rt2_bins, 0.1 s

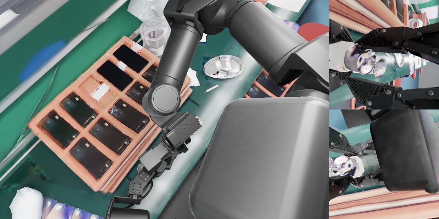R 209 -77 130, 4 -3 -100, 95 -32 5, 42. L 211 -96 76, -8 -93 -37, -100 8 2, 43. Camera 163 56 844, 18 -30 -94, -86 -52 0

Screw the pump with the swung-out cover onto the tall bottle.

0 127 128 129 129 127 129 189 128 128 128 128 128 128 192
